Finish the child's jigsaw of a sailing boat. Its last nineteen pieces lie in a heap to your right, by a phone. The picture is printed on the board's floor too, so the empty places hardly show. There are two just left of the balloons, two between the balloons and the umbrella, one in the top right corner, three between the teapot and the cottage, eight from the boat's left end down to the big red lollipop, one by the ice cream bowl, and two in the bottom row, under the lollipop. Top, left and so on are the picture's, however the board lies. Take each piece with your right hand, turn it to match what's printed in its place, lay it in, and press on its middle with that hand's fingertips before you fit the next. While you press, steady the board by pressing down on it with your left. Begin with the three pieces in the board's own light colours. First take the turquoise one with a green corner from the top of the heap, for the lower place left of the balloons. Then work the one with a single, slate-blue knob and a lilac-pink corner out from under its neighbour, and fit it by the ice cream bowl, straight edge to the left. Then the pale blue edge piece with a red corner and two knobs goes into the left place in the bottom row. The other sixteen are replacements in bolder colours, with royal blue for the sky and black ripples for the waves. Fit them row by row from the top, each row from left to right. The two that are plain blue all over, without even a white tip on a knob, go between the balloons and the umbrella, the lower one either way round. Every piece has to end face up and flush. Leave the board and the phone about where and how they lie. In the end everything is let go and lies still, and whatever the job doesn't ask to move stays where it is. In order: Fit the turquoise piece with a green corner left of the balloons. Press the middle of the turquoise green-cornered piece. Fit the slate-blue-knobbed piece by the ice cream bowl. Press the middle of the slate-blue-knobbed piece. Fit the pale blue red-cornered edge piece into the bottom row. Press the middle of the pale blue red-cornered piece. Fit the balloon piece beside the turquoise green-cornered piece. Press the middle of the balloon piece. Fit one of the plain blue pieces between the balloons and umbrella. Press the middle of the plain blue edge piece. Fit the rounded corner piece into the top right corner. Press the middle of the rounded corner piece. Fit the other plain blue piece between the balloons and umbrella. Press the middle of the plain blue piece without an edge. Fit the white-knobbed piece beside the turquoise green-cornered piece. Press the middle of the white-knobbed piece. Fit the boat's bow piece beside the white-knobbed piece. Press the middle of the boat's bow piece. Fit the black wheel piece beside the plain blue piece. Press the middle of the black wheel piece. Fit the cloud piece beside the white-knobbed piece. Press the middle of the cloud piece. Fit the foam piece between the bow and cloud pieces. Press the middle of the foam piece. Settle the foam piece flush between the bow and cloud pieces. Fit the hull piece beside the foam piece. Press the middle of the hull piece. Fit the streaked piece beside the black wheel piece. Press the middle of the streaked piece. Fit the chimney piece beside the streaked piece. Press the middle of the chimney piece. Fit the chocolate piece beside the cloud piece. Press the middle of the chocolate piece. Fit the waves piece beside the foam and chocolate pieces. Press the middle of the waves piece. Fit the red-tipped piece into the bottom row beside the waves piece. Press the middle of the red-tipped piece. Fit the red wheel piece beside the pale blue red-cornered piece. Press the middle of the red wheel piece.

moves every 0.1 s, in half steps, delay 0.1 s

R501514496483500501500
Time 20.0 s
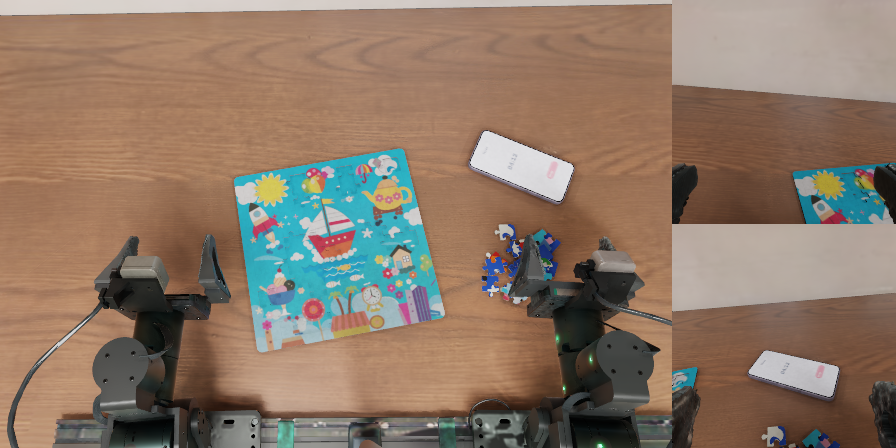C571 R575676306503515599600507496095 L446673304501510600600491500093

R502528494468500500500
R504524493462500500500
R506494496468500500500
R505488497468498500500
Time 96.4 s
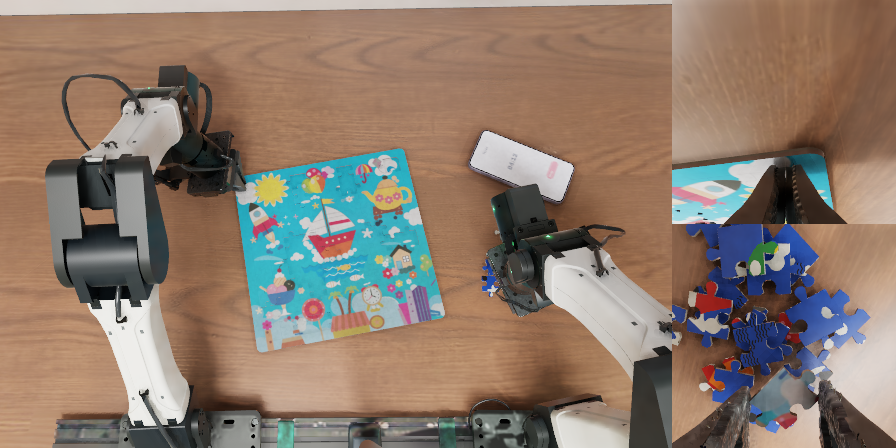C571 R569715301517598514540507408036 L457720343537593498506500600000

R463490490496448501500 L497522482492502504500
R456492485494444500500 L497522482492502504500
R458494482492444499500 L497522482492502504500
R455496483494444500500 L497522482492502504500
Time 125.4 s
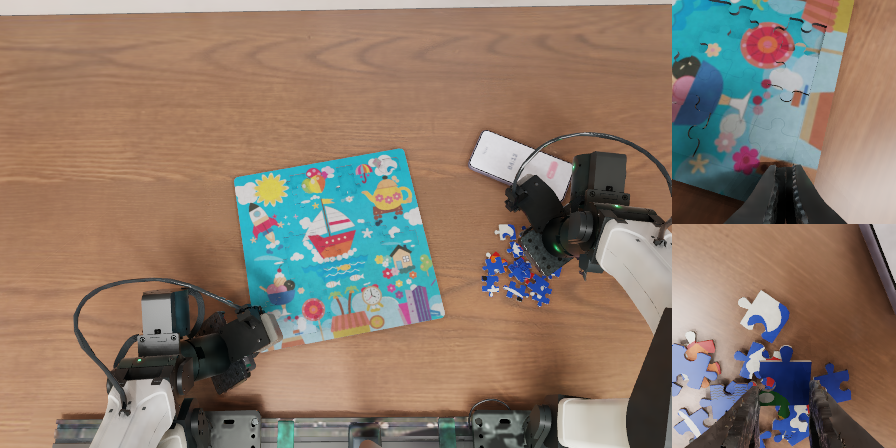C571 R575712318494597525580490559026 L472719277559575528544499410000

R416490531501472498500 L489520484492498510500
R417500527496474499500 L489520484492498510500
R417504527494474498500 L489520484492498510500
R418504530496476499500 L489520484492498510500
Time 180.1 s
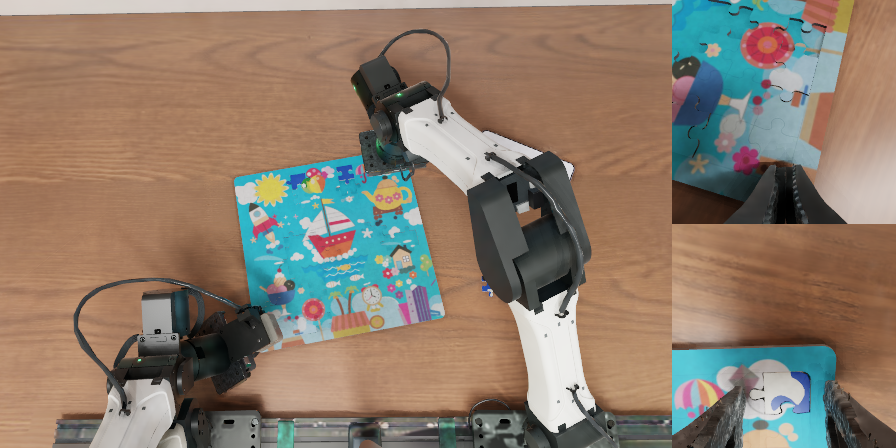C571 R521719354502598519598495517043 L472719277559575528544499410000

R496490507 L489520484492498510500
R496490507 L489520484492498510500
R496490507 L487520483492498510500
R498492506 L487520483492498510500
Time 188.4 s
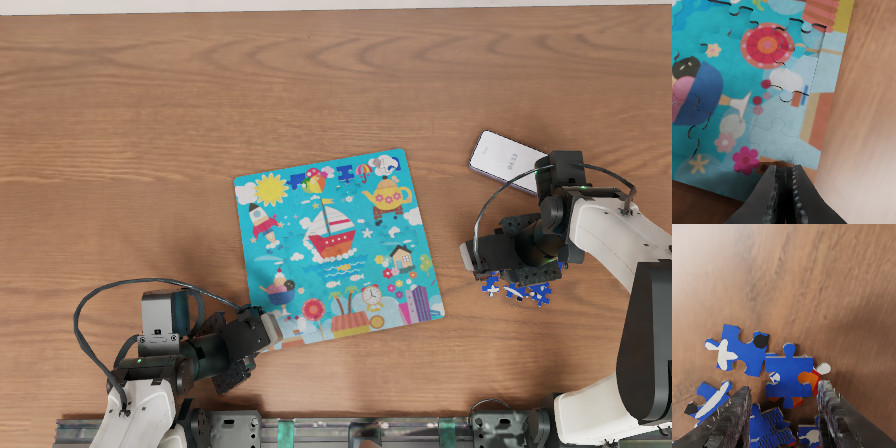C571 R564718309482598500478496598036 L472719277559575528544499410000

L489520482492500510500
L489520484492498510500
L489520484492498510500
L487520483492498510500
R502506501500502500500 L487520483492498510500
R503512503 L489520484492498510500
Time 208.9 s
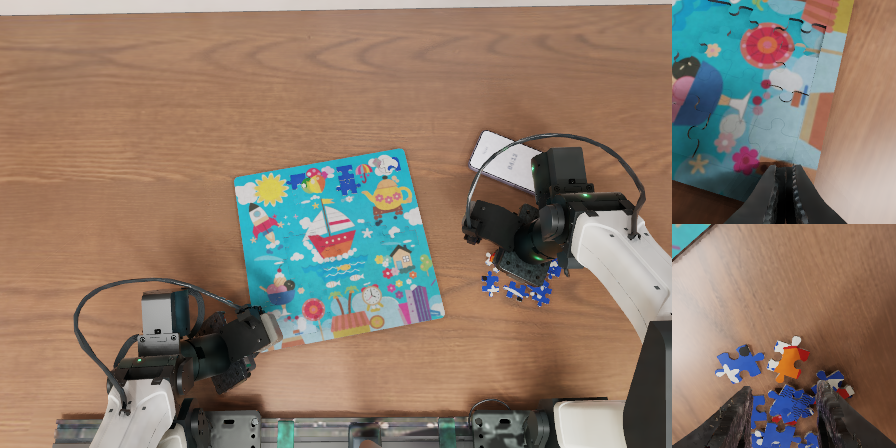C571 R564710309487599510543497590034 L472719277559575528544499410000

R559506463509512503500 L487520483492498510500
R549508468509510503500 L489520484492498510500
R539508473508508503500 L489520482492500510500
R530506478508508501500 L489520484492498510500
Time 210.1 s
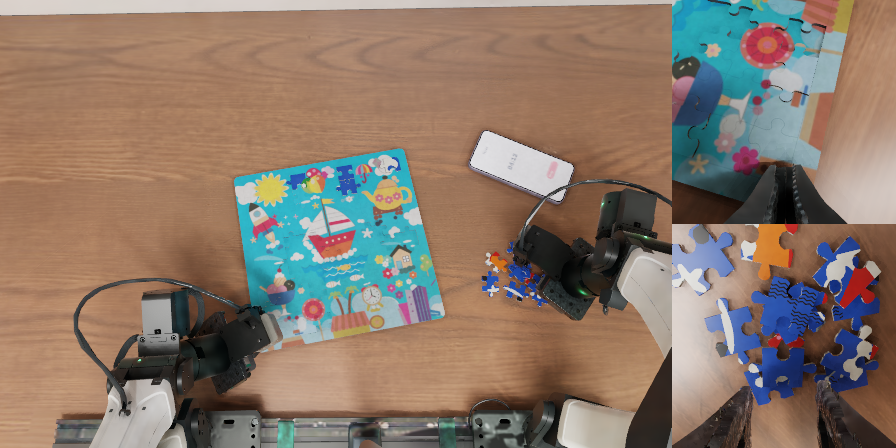C571 R581717300489599512560496580034 L472719277559575528544499410000

R498508493506504502500 L489520482492500510500
R499508491504504501500 L489520484492498510500
R497506491 L489520484492498510500
R497504491 L487520483492498510500
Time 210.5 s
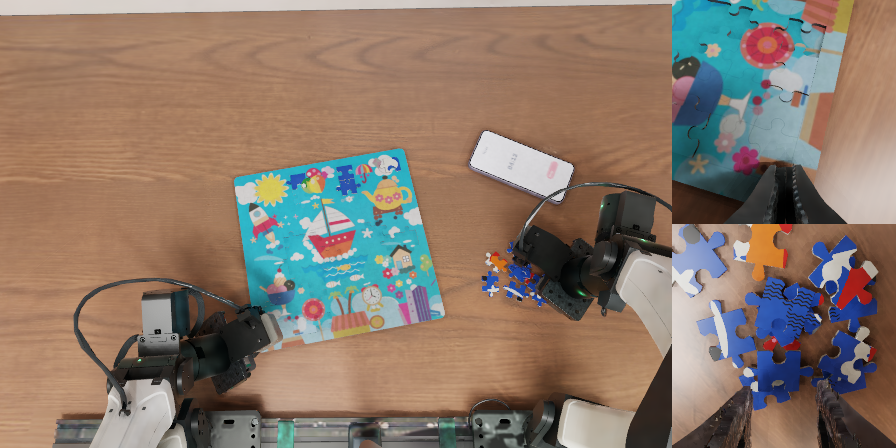C571 R581717301490598514560495580034 L472719277559575528544499410000

R497502491 L487520483492498510500
R497502491 L489520484492498510500
R497502491 L489520482492500510500
R498498493 L487520483492498510500
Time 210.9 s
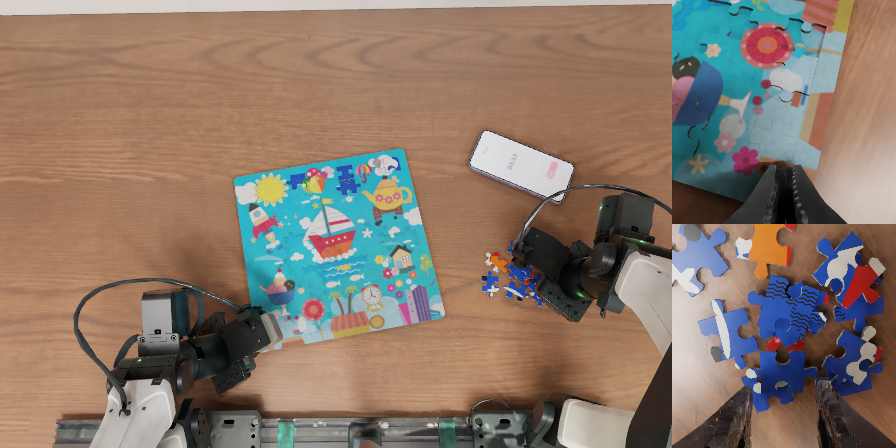C571 R581718300489599513561496579034 L472719277559575528544499410000

R500494500 L487520483492498510500
R501492504506502502500 L489520484492498510500
R501494504 L489520482492500510500
L489520484492498510500
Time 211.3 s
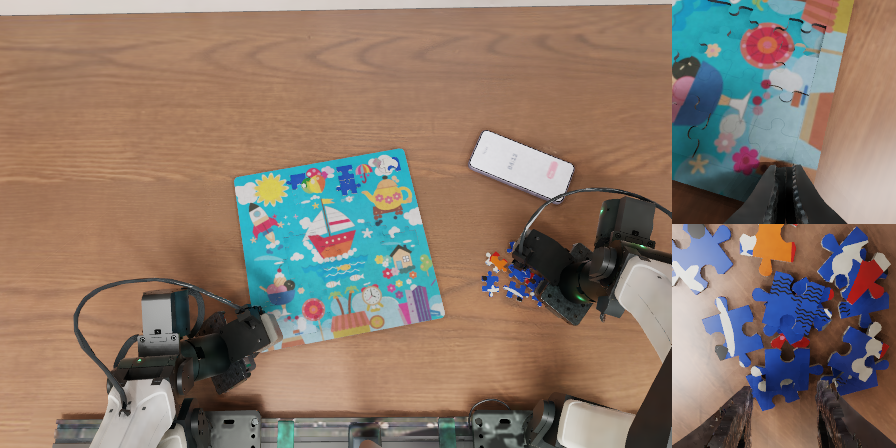C571 R581718299489598515562495579034 L472719277559575528544499410000

L487520483492498510500
L487520483492498510500
L489520484492498510500
R502506501 L489520482492500510500
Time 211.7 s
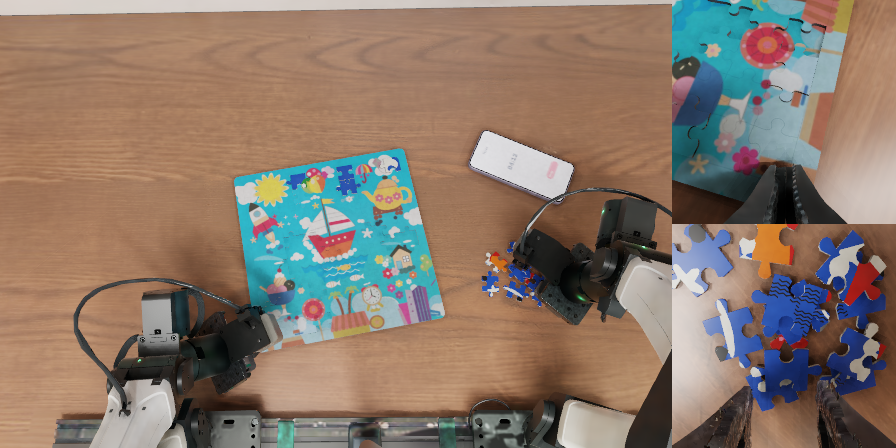C571 R581718300488598515562495578034 L472719277559575528544499410000

R504512499 L489520484492498510500
R503512499 L487520483492498510500
R501518496 L487520483491498509500
R499522496 L489520484492498510500
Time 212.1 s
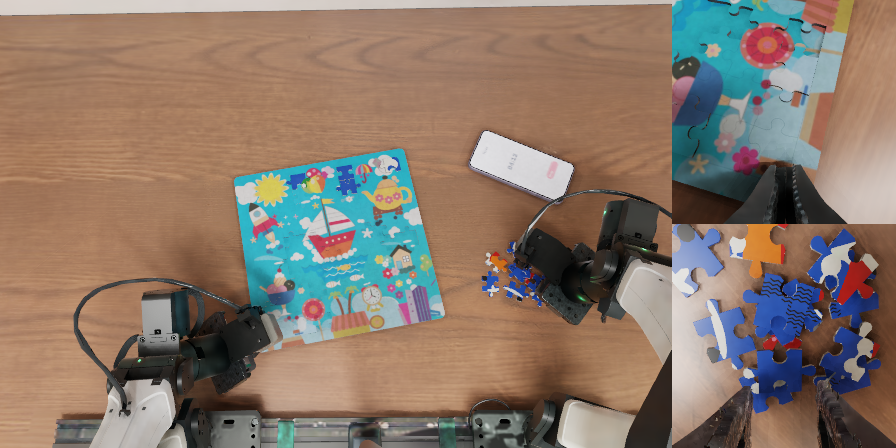C571 R581718300489598518563493578034 L472719277559575528544499410000

R499520491 L489520482492500510500
R497516491494498500500 L489520484492498510500
R498510493 L487520483492498510500
R499510496 L487520483492498510500
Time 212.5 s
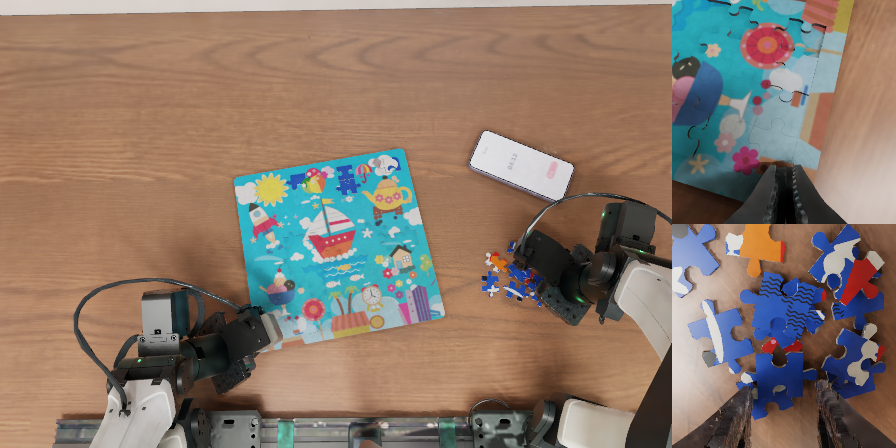C571 R581720300489598518563493578034 L472719277559575528544499410000

R499510496 L489520484492498510500
R500510494 L489520482492500510500
R499506496 L489520484492498510500
R501504498 L487520483492498510500
L487520483491498509500
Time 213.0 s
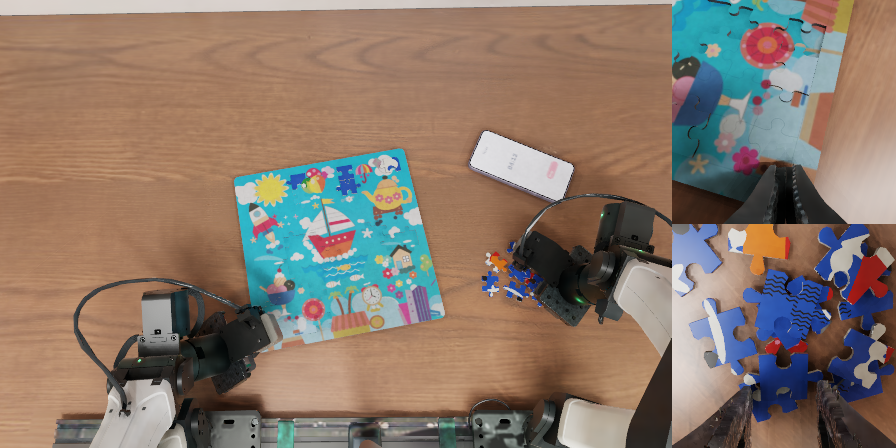C571 R581721300489598516563495578034 L472719277559575528544499410000

L489520484492498510500
L489520482492500510500
L489520484491498509500
L489520484492498510500
L487520483492498510500
R500500500500500500486 L487520483492498510500
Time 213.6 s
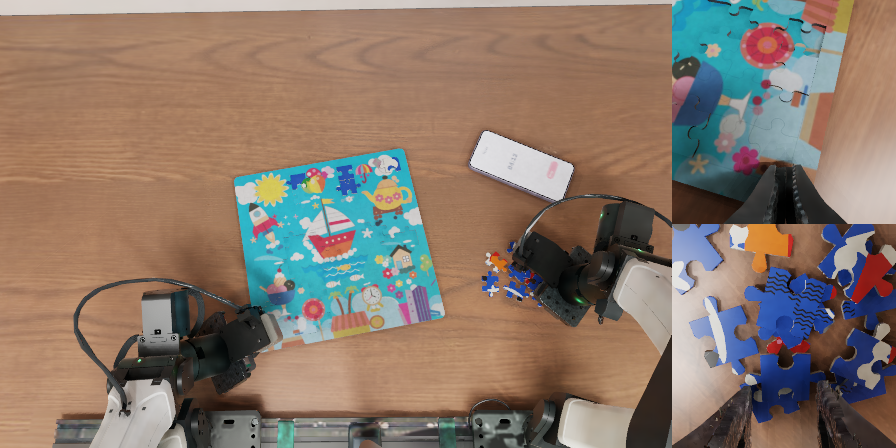C571 R581721299489598515562495578034 L472719277559575528544499410000

R500500500500500500486 L489520484492498510500
R500500500500500500493 L489520482492500510500
L489520484492498510500
L487520483492498510500
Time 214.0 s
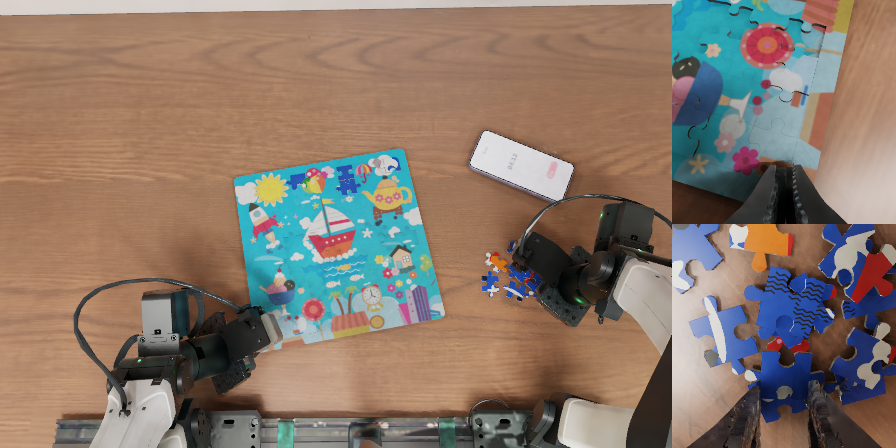C571 R581721299489598515562495578025 L472719277559575528544499410000

L487520483491498509500
R502490507505500497506 L489520484492498510500
R504482512509500497500 L489520482491500509500
R506468519516500495500 L489520484491498509500
R508456526523500493500 L489520484492498510500
R505464523518500496500 L489520484491498509500
R502478513511500497500 L487520483492498510500
R500488506 L487520483492498510500
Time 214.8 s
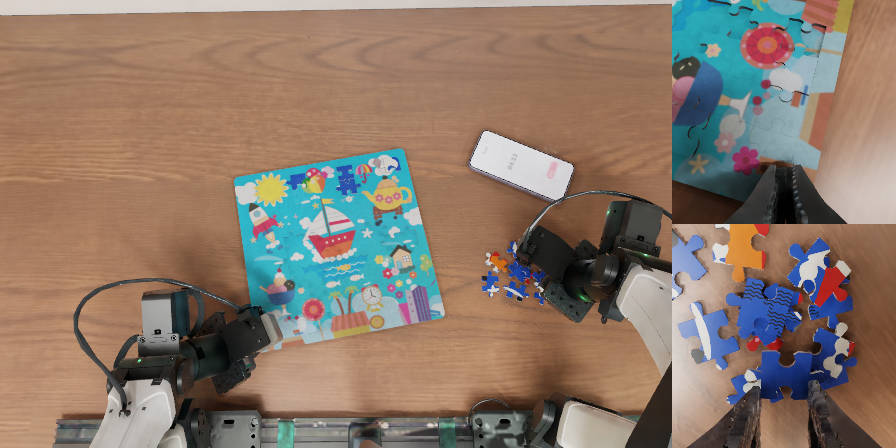C571 R582717302492597523562487577025 L472719277559575528544499410000

R501490504 L489520484492500510500
R501488504 L489520482491500509500
R501488504 L489520484491498509500
R499492504 L489520484492498510500
R497496501 L489520484491498509500
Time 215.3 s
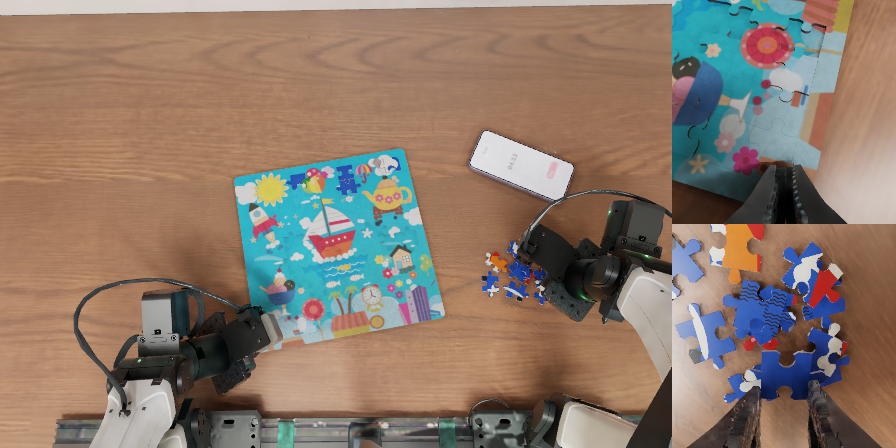C571 R583716303492597525562485577025 L472719277559575528544499410000

L487520483492498510500
L487520483492498510500
L489520484492500510500
L489520482492500510500
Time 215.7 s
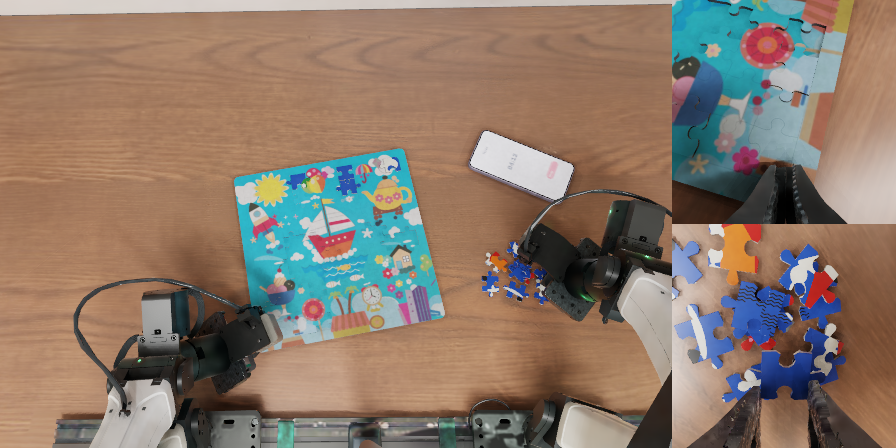C571 R583715303492596526562484577025 L472719277559575528544499410000

L489520482491500509500
R476492503497490501500 L487520483491498509500
R452484505497478501500 L489520484492498510500
R429478512497474501500 L489520482492500510500
R422472525502478501500 L489520484491498509500
R419468534504482501500 L487520483492498510500
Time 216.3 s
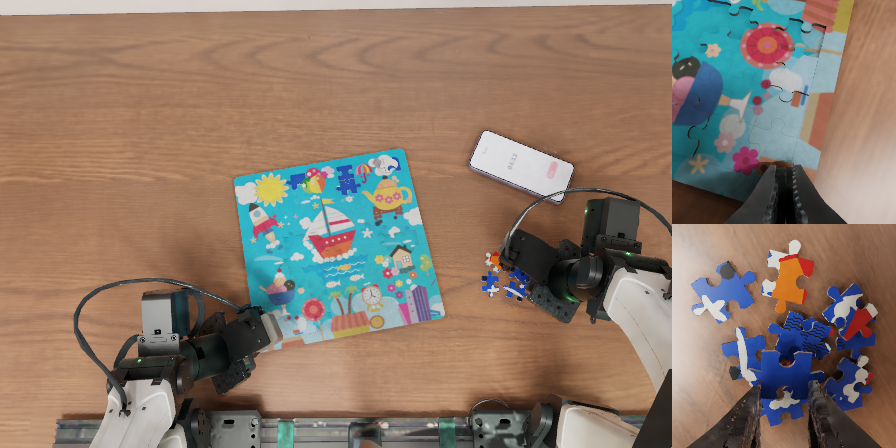C571 R574715302489597521552488585025 L472719277559575528544499410000

R445470532504492499500 L487520483491498509500
R445474532504494499500 L489520484492498510500
R436476529503492499500 L489520482491500509500
R420478530500488500500 L489520482491500509500
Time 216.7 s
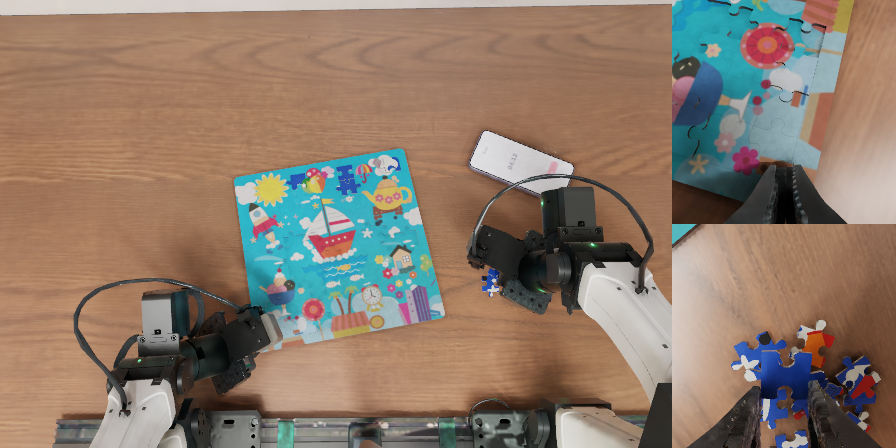C571 R562712304486597520542487590025 L472719277559575528544499410000

R442484527 L489520484492498510500
R443488525498496499500 L489520484492500510500
R432490526499492497500 L487520483491498509500
R417488529501488498500 L487520483491498509500
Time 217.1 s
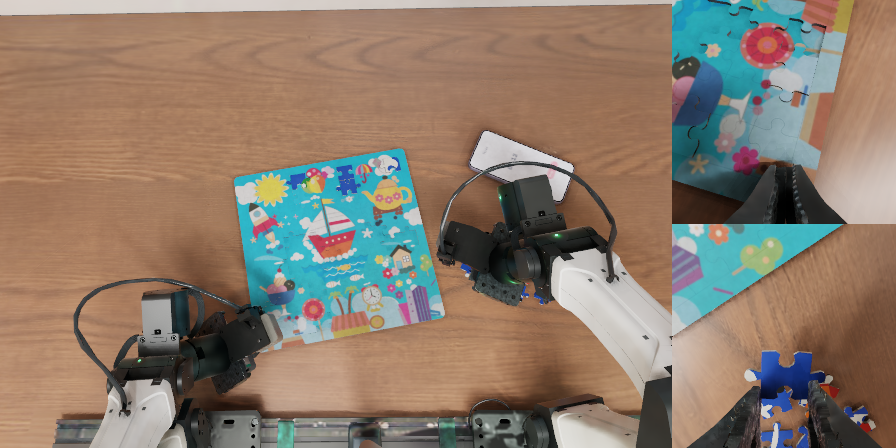C571 R551711306484597518534488593025 L472719277559575528544499410000

R439490526500492500500 L489520482492500510500
R438490528500494500500 L489520482492500510500
R429492529500490500500 L489520482492500510500
R412492530498486499500 L489520484491498509500
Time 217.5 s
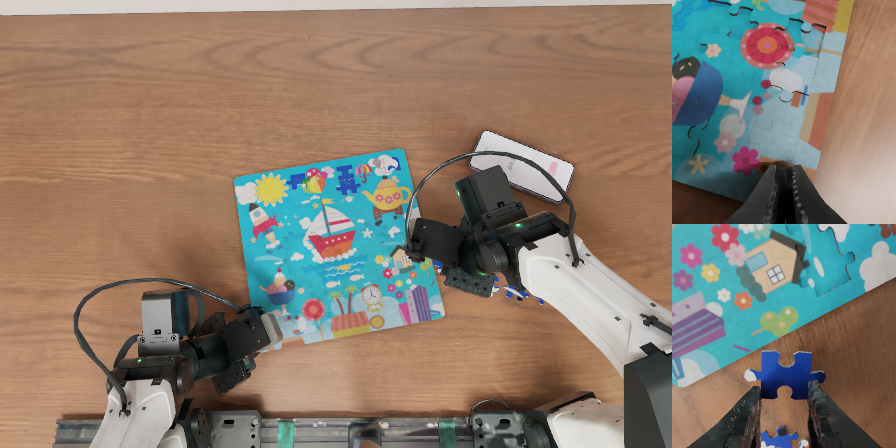C571 R540710308482597516526489596025 L472719277559575528544499410000

R435492525499492497500 L489520484492498510500
R433494524501492498500 L487520483492498510500
R427496524501490498500 L487520483492498510500
R411498525499486497500 L489520484492498510500
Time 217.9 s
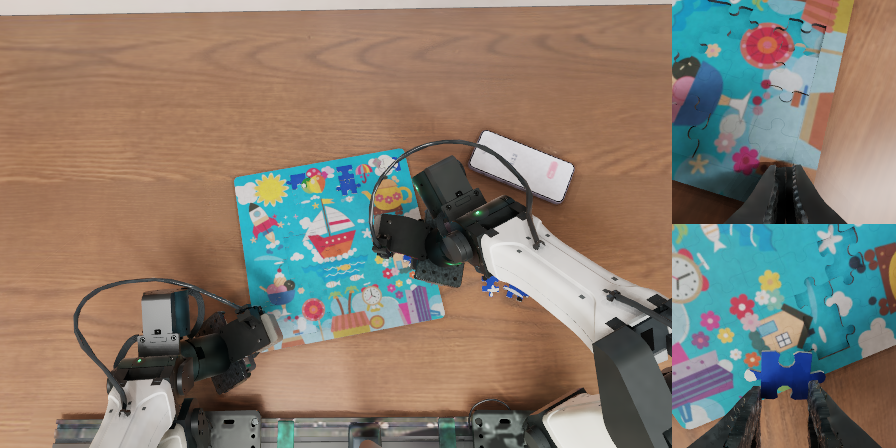C571 R529710310481597514518489598025 L472719277559575528544499410000

R432498522498490499500 L489520484492500510500
R431500523500490500500 L487520483491498509500
R423500523500488500500 L487520483492498510500
R406502523498484499500 L489520482492500510500
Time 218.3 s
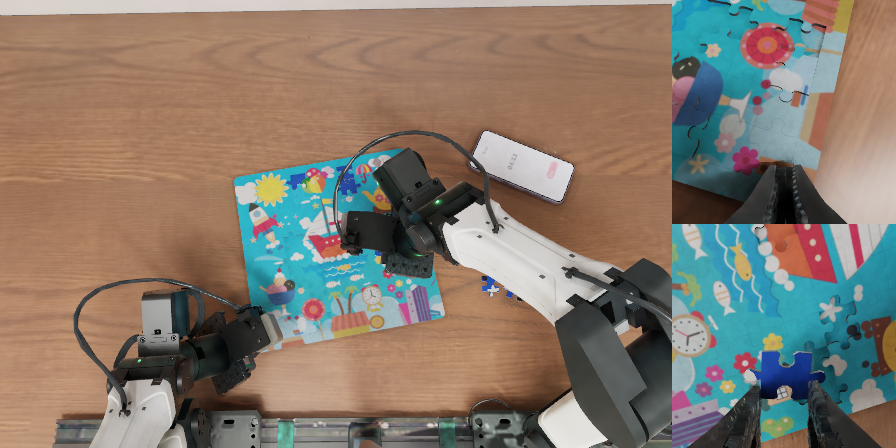C571 R518710312480597512510490599025 L472719277559575528544499410000

R429502518498488499500 L489520482491500509500
R429504518500488500500 L489520482491500509500
R422506520498486499500 L489520484492498510500
R405510521498482499500 L489520484492500510500
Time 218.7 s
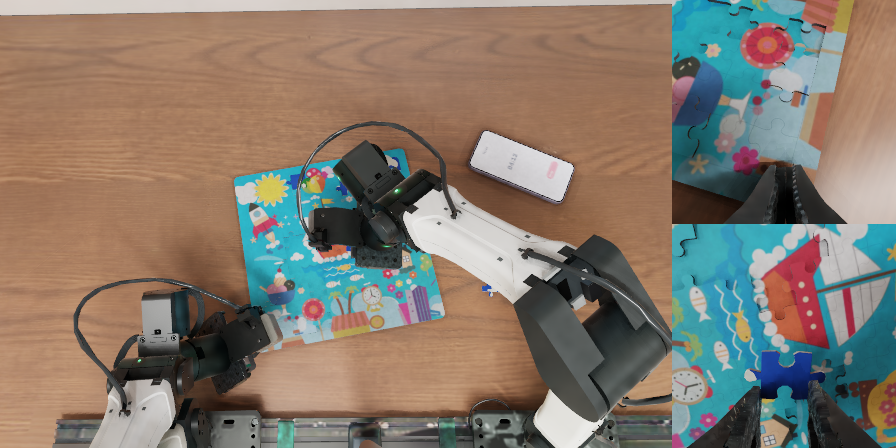C571 R506710315480598509501491600025 L472719277559575528544499410000

R425510515500486500500 L487520483491498509500
R430512513500484500500 L487520483491498509500
R435512512498484499500 L489520482492500510500
R432514515498482499500 L489520482492500510500
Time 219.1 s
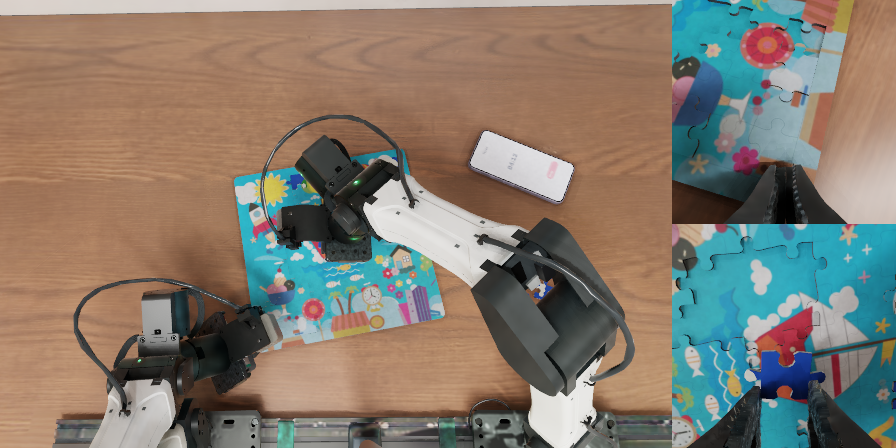C571 R495712317480598507494491599025 L472719277559575528544499410000

R440516510497482501500 L489520482491500509500
R451512507497486501500 L489520484491498509500
R458514505497484501500 L489520484492498510500
R461514504497482501500 L489520484492498510500
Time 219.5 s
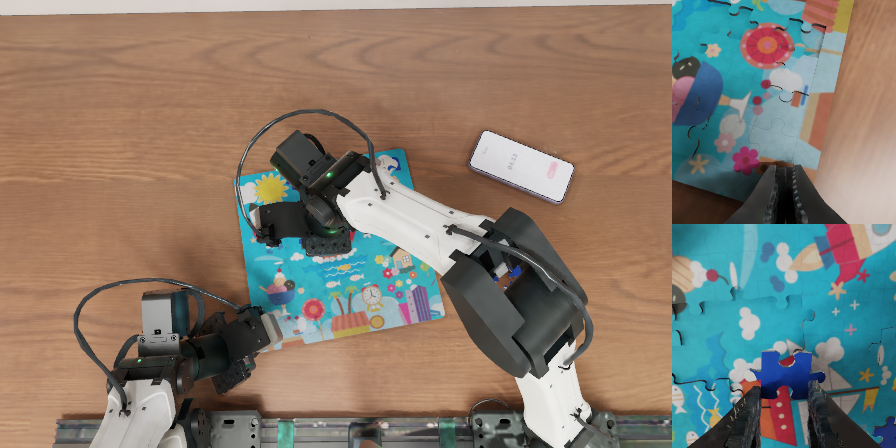C571 R488713319480598505487492599025 L472719277559575528544499410000

R465516503498480499500 L487520483492498510500
R466516501498482499500 L487520483492498510500
R470514501497484501500 L489520484492498510500
R477516501497488501500 L489520482491500509500
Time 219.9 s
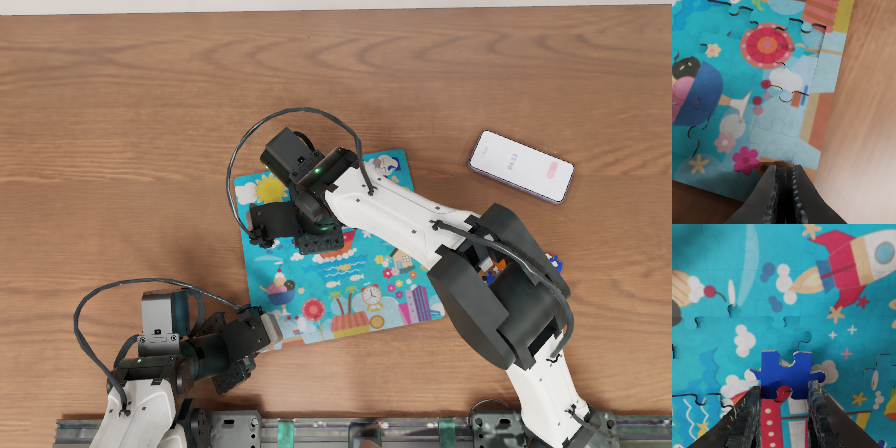C571 R485714319480598504480492598025 L472719277559575528544499410000

R481518500497492501500 L487520483491498509500
R484520499 L489520484492498510500
R485520499 L489520482491500509500
R484518499 L489520484491498509500
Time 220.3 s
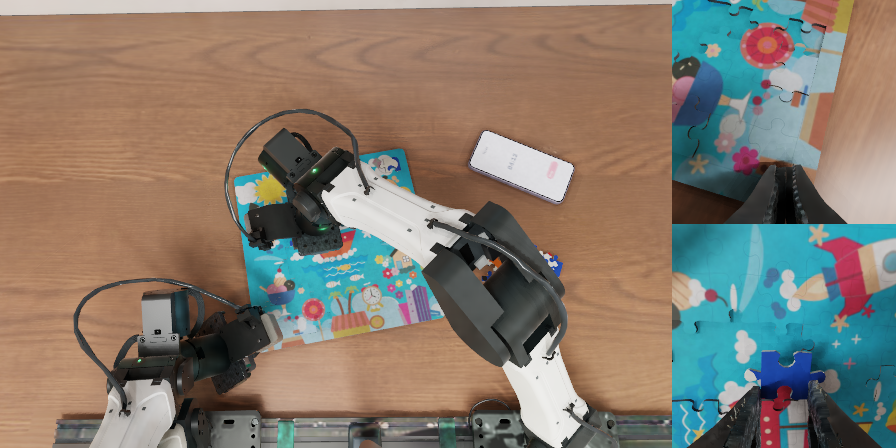C571 R485715319480598502478493597025 L472719277559575528544499410000

R485518499 L489520484492498510500
R485516499 L489520484491498509500
R484514499 L487520483492498510500
R485514499 L487520483492498510500
R485514499 L489520484492500510500
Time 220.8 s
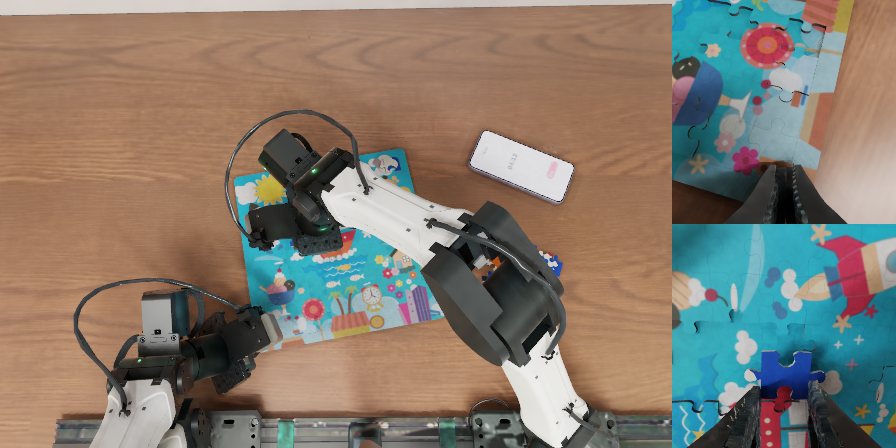C571 R485716319480598502477493597025 L472719277559575528544499410000

R485510501 L489520482491500509500
R487502502 L489520482491498509500
R491496503 L489520484491498509500
R495496503 L489520484492498510500
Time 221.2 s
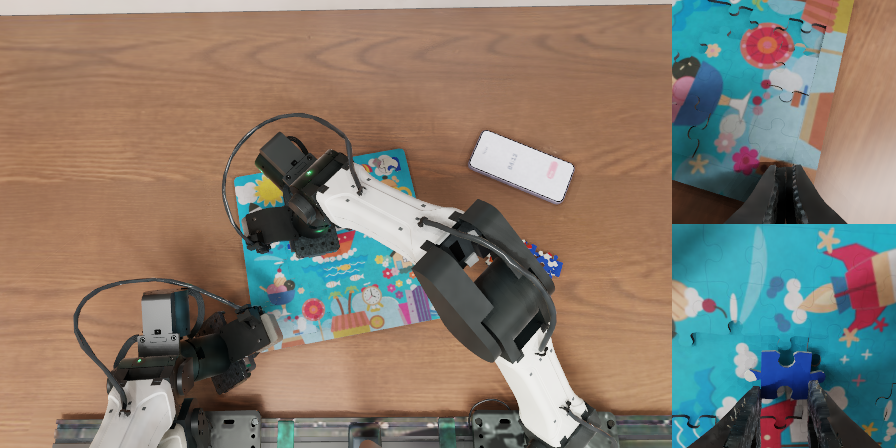C571 R483718319480598501476494597025 L472719277559575528544499410000

L487520483492498510500
L487520483492498510500
L489520484492498510500
L489520484492500510500
R500504500 L487520483491498509500
R499506497 L487520483492498510500
R499510497 L489520482491500509500
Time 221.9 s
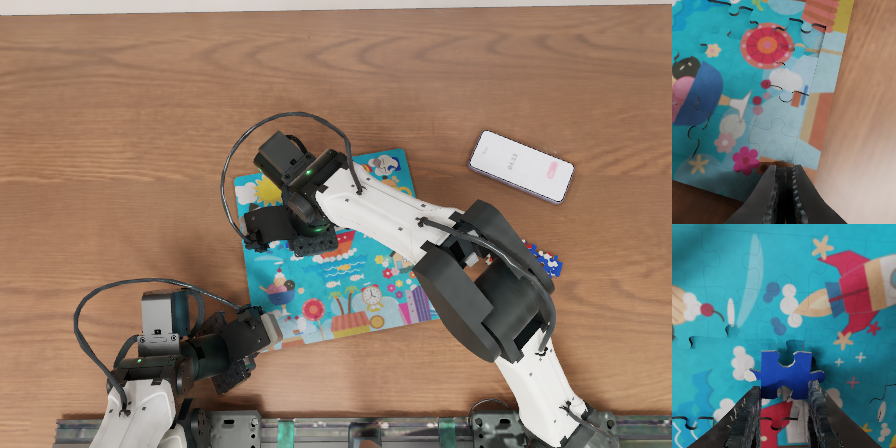C571 R483718319479598501476494597025 L472719277559575528544499410000

R499512496 L489520482491500509500
R502512494 L489520482492500510500
R504512493 L489520482492500510500
R506510494 L489520484491500509500
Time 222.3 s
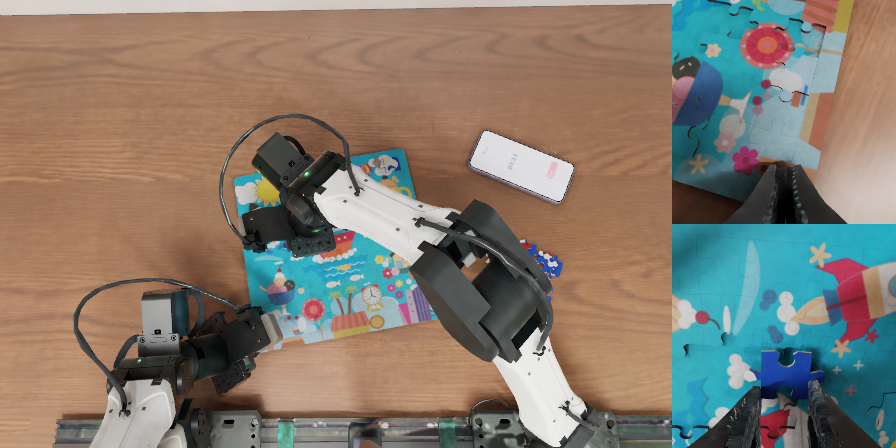C571 R482718319479598502475493597025 L472719277559575528544499410000

R509510492 L487520483491498509500
R509510492 L489520484492498510500
R509510492 L489520482492500510500
R509510492 L489520482492500510500
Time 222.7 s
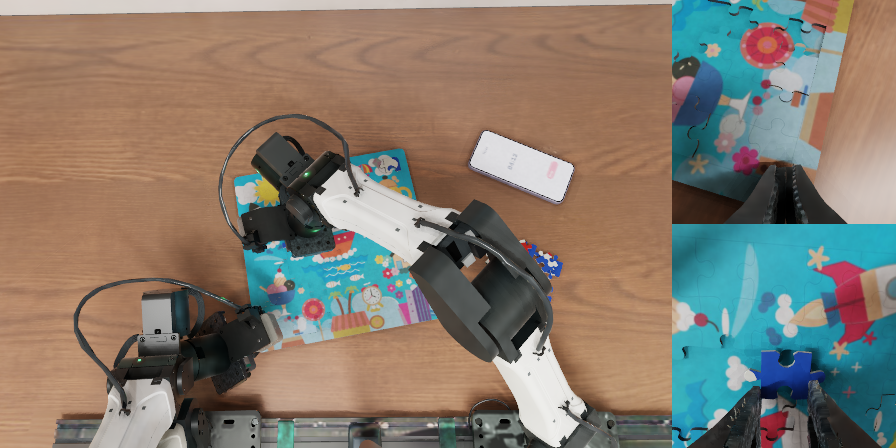C571 R481718319478598502475492597025 L472719277559575528544499410000

R509510492 L487520483492498510500
R509510492 L487520483492498510500
R506508494 L489520484492498510500
R505504497 L489520482492500510500
L489520484492498510500
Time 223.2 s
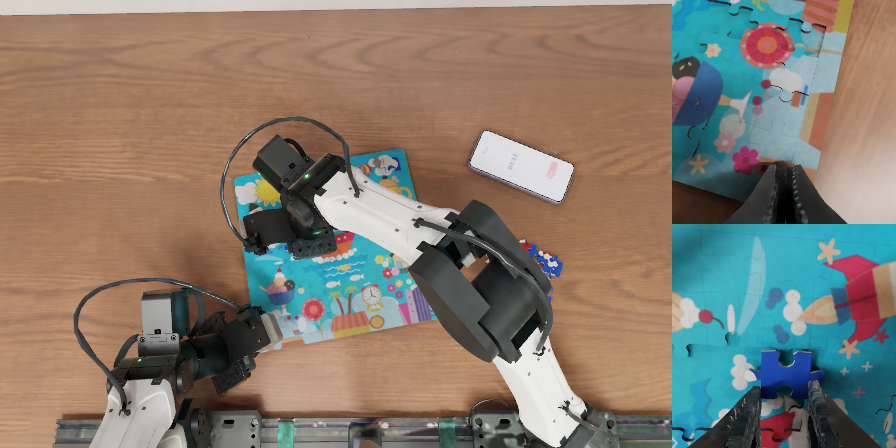C571 R482719318479598501475494597025 L472719277559575528544499410000

L487520483492498510500
L487520483492498510500
L489520484492498510500
R500500500500500500514 L489520482492500510500
R500498500500500500508 L489520484492498510500
R500494500 L487520483492498510500
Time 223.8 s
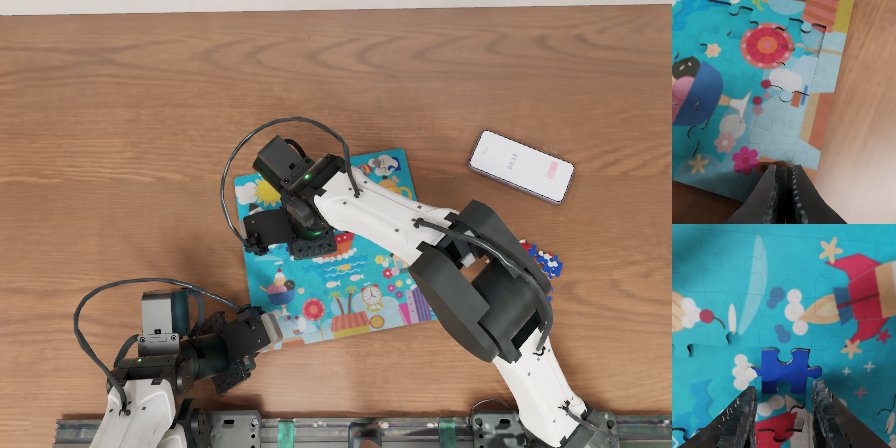C571 R482719318479598501476494597033 L472719277559575528544499410000

R498490499 L487520483492498510500
R492488499 L489520484492498510500
R486488497 L489520482492500510500
R478488497 L487520483492498510500
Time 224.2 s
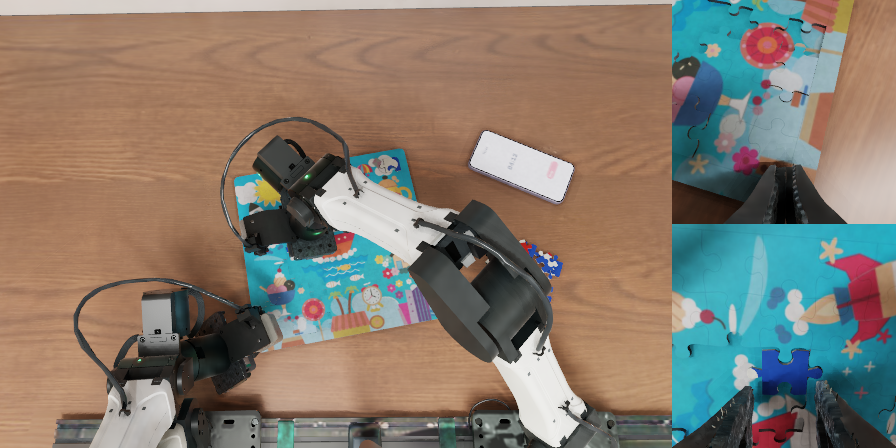C571 R482719318480598501476494597033 L472719277559575528544499410000

R478488501 L487520483492498510500
R475484506 L489520484492498510500
R473480510505500504500 L489520482492500510500
R475478511505500504500 L489520484492498510500
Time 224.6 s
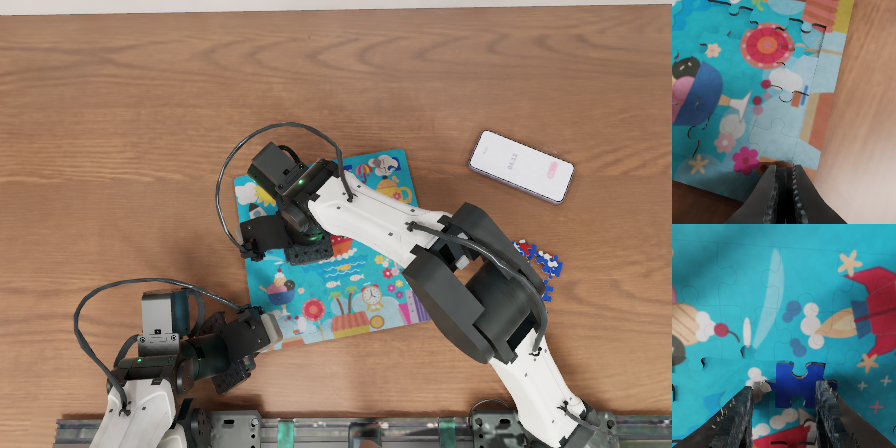C571 R481720316480598500475496597033 L472719277559575528544499410000

R480480510506500502500 L487520483492498510500
R485480512506500502500 L487520483492498510500
R487482515506500502500 L489520484492498510500
R487482515505500504500 L489520482492500510500
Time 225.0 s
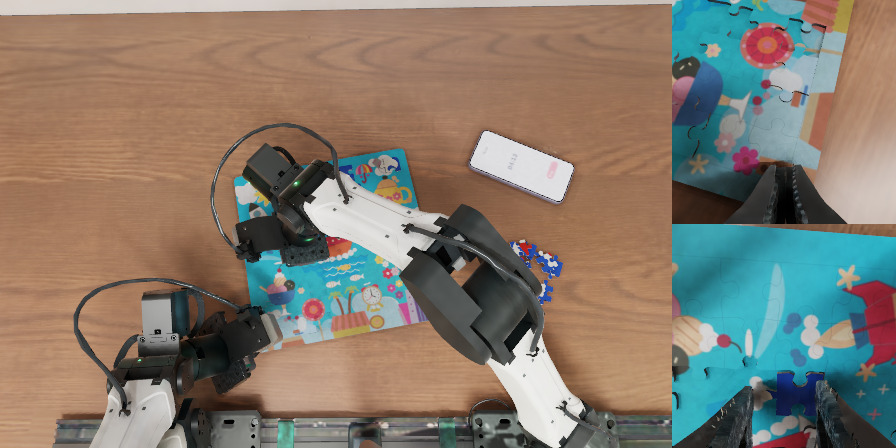C571 R480720316481598500475495597033 L472719277559575528544499410000

R487482515505500504500 L489520484492498510500
R490484511 L487520483492498510500
R494490506 L487520483492498510500
R497494503 L489520484492498510500
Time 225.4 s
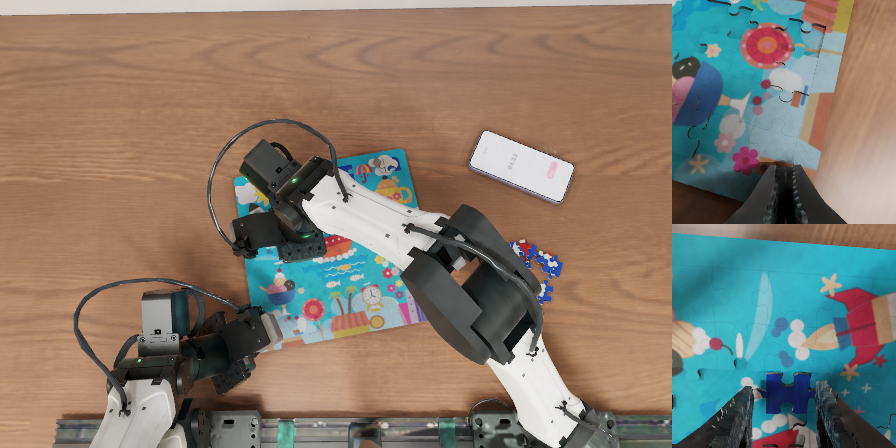C571 R478718317479598501475494597033 L472719277559575528544499410000

L489520482492500510500
L489520484492498510500
L487520483492498510500
L487520483492498510500
R500500500500500500467 L487520481491498509500
R500504500500500500467 L489522477489498509500
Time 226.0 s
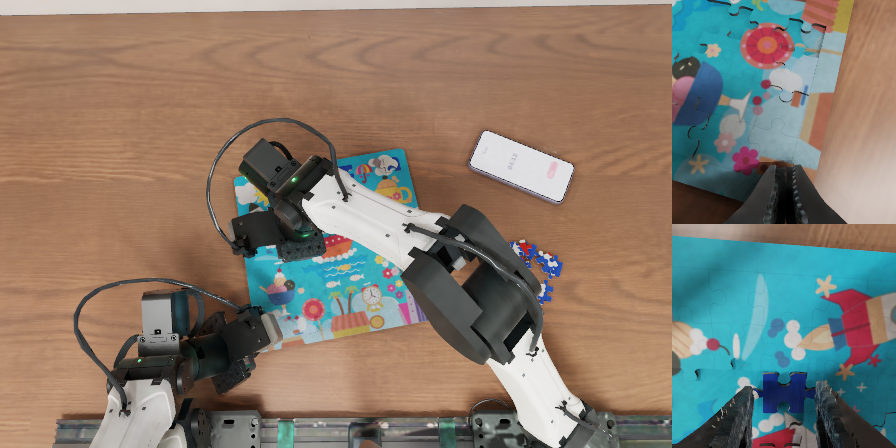C571 R478718317479598502475493597022 L472719277559575528544499410000

R500506500498500499490 L489522477489498509500
R503508499 L489522477489498509500
R503512497 L490522478489498509500
R506518496497500497500 L490522478489498509500
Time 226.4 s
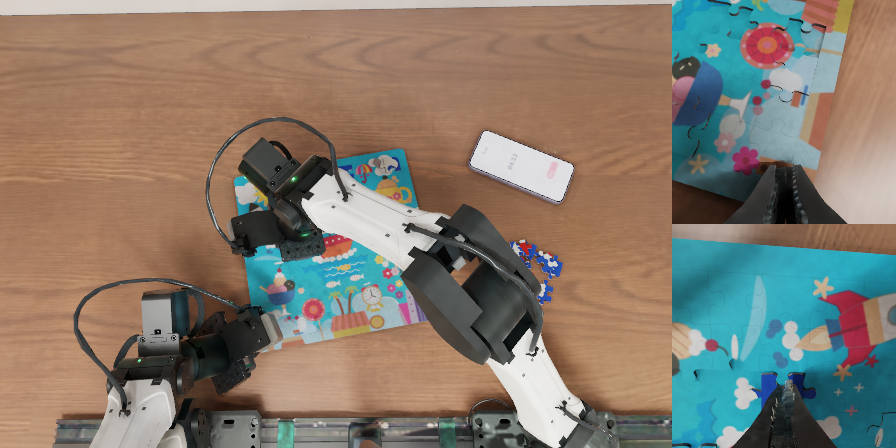C571 R478718317479598502475493597000 L472719277559575528544499410000

R509522492496500494500 L489522477489498509500
R511526491496500494500 L488522479489498509500
R509526492496500494500 L488522479489498509500
R511528491496500494500 L489522477489498509500
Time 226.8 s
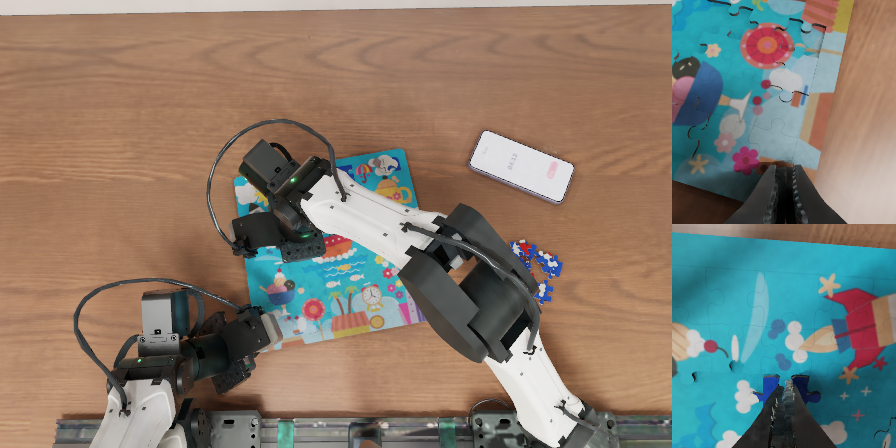C571 R478719317480598501475494597000 L472719277559575528544499410000

R511528491496500494500 L489522477489498509500
R511526491496500494500 L490522478489498509500
R511528491494500494500 L489522477489498509500
R511530491494500494500 L489522477489498509500
R509528491496500494500 L489522477489498509500
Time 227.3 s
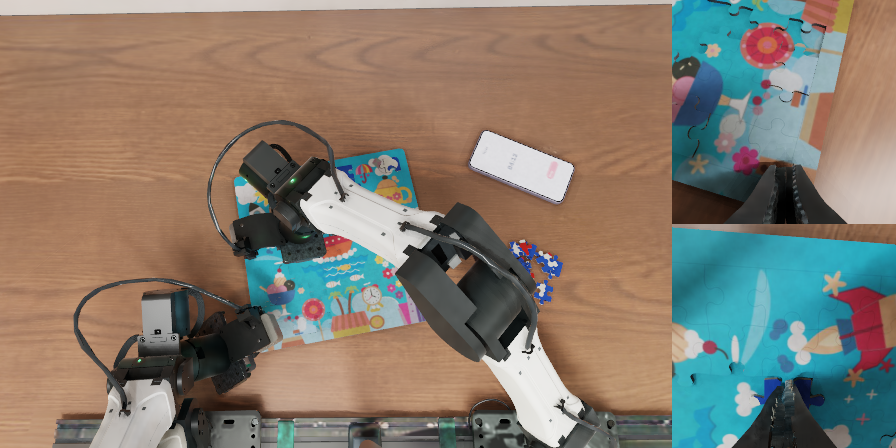C571 R479720317481598500475495597000 L472719277559575528544499410000

R511528491496500494500 L490522478489498509500
R511528491496500494500 L490522478489498509500
R511528491496500494500 L489522477489498509500
R511528491496500494500 L488522479489498509500
R511528491496500494500 L488522479489498509500
R511528491496500494500 L489522477489498509500
R511526491496500494500 L489522477489498509500
R511526491496500494500 L489522477489498509500
R511526491496500494500 L490522478489498509500
R511526491496500494500 L490522478489498509500
R511526491496500494500 L489522477489498509500
R506508496499500497500 L488522479489498509500
R497490501501500503500 L488522479489498509500
R494474504504500506500 L489522477489498509500
R491460508506500506500 L489522477489498509500
R491450508508500509500 L489522477489498509500
R488440511509500511500 L490522478489498509500
R507434511509516509540 L490522478489498509500
R525428508509530509540 L489522477489498509500
R554424508508540509534 L488522479489498509500
